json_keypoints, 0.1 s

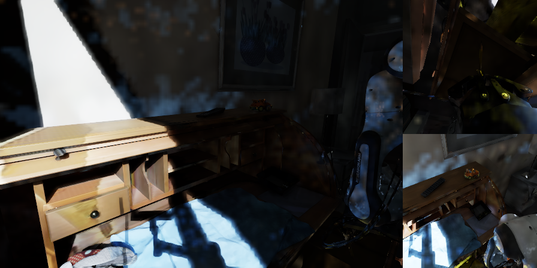R 299 -174 161, 9 -18 -98, 89 45 0, 6. Camera 170 671 722, 75 -63 -22, -65 -76 -1
{"arm": {"points": [287.8, -152.3, 278.9, 287.3, -180.1, 161.4, 310.9, -168.2, 161.5]}}

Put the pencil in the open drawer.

{"arm": {"points": [288.0, -159.6, 230.6, 288.5, -184.9, 112.9, 305.6, -174.5, 112.5]}}
